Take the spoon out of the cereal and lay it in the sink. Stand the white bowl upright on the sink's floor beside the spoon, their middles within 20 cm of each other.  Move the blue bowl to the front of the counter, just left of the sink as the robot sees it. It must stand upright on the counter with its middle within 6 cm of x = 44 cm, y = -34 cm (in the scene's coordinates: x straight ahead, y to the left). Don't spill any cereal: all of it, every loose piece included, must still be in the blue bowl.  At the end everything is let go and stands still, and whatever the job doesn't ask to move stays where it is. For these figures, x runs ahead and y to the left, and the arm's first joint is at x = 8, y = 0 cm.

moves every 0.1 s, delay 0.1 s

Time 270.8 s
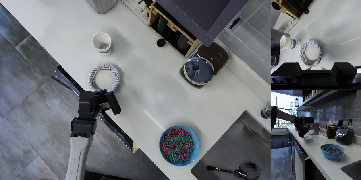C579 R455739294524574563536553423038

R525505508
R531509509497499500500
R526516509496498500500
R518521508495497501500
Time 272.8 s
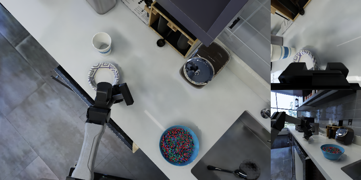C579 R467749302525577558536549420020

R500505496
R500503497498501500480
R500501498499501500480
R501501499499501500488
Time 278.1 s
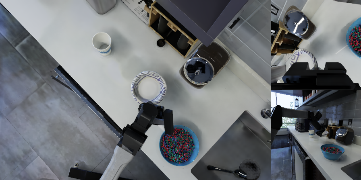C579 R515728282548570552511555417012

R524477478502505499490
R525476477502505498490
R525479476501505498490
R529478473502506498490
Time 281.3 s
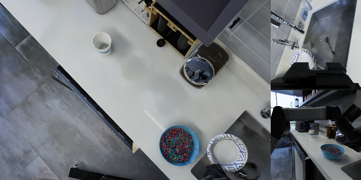C579 R584729217573567512461555426012

R524505482501503498490
R525508482502504497490
R526509484502504497490
R531512485502504496490
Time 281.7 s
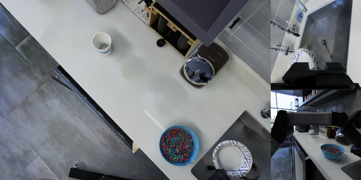C579 R591736211573568507456554428012

R526510489502503497490
R524515490502503498490
R523516493502502498490
R527518494503502497490
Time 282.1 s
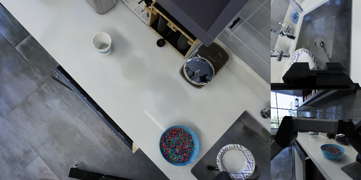C579 R598745207572570505453553430012

R521510496503502497490
R517515497503502498490
R515518500503501499490
R516521503503501499490
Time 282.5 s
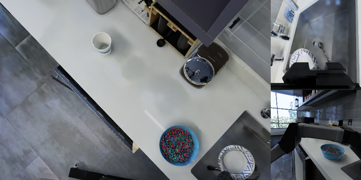C579 R603755206571570503451552430012

R513531506503500501490
R510535507503499502490
R507530509503499502490
R506528512503499502490
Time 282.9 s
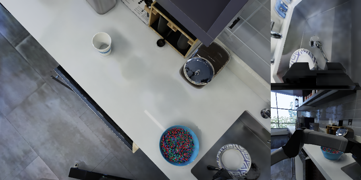C579 R605768206568573502449550430012

R504530515503498502490
R504520513504498501490
R504518514504498501490
R504514516504497500490
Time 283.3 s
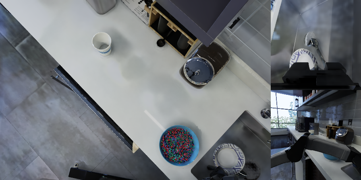C579 R604781206563577501446546430012

R504510517504497499490
R503509518504497500490
R503506518504497500490
R503505517505497500490
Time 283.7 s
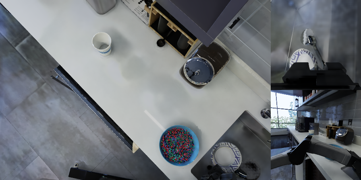C579 R605787208562578502446545429012

R501503515504497500490
R500502514504498500490
R501501513504498500490
R502501514504498500490
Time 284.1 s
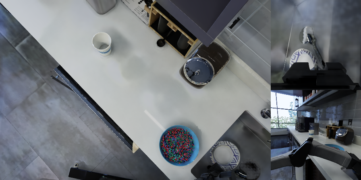C579 R604790209561579503446544429012

R502501514504498500490
R501501513504498500490
R499500513504498501490
R499499513504497501490
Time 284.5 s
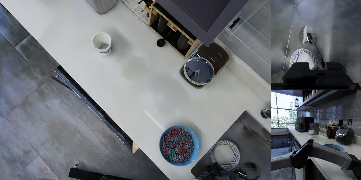C579 R605792210562579503446545429012

R499499513504497501490
R497499511503498501490
R496499511503498501490
R496499510503498502490
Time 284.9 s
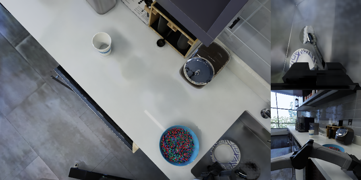C579 R606792210562578504447546429012

R496499510503498502490
R497499509503498501490
R497499506
R498499503
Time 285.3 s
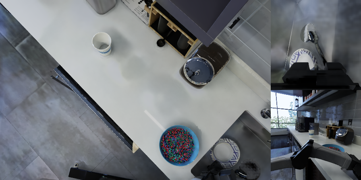C579 R605792212562578506448547429012

hold
R499500498
R499499498
R500499498
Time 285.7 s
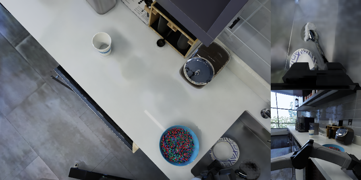C579 R605792213561579507448547429012

R499499498
R499499498
R500499498
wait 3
R500499499500500500522
R499499499500500500522
R499499500500500500521
R500498500
R504492501
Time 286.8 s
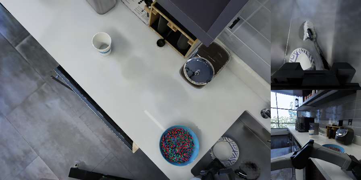C579 R604794213560580507447546429035

R504491501
R504491501
R503489500
R503487500
R501481498
R500475497500501498500
R504463498502501494500
R509454500503501491500
R521450506506501485500
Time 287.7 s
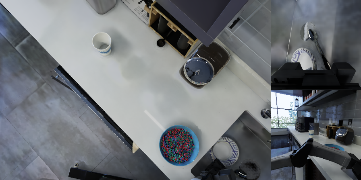C579 R603788213561579507447547429035

R535449512508500479500
R528442511508500480500
R517433508507500482500
R500424503504500487500
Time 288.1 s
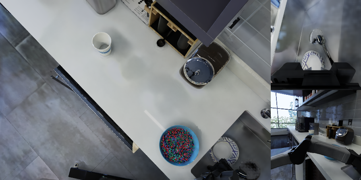C579 R609779215570571511453556432035

R487417498502500490500
R482423495501500493500
R478438492499500497500
R478462492
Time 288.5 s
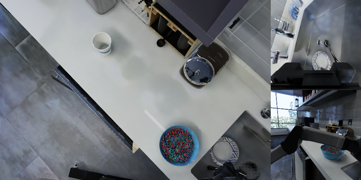C579 R606755214576563513459563434035

R476484491496500506500
R479501492496500508500
R482506493496500508500
R487505494496500506500
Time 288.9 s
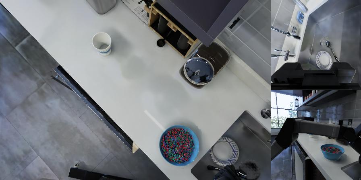C579 R601746213576564512458562433035

R490501495497500503500
R493498496
R495497496
R496495496
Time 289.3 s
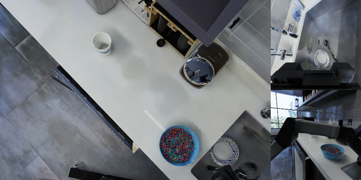C579 R600748212574566512457560433035

R497495496
R497495497
R498497498
R498501498
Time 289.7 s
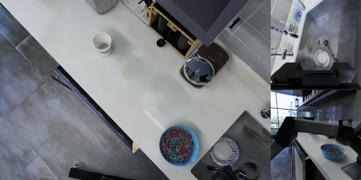C579 R599746212574566512457561433035

R499504498
R500505499
R500503499
R501502499
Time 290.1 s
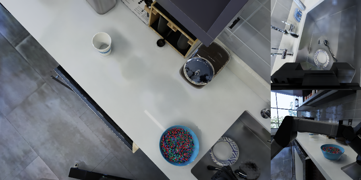C579 R598746212574566512458560432035

R501502499
R501502500
hold
R501502500
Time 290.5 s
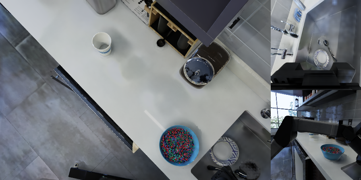C579 R598746212574566511457560432035

hold
hold
hold
hold
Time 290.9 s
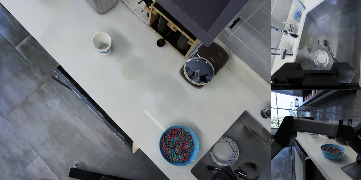C579 R598746212574566511457560432035

hold
hold
hold
hold
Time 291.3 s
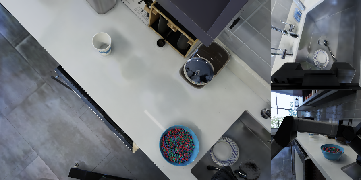C579 R598746212574566511457560432035

done
